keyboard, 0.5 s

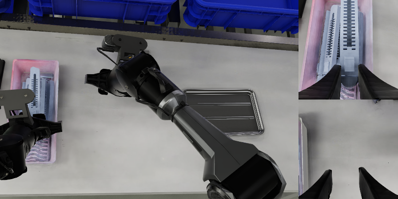R 36 710 393, -21 89 40, 98 19 8, 30. L -133 763 313, 1 78 63, 99 -11 13, 21. Camera 875, 16 88 45, 98 -18 0

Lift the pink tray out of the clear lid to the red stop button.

R> f1 L> x21
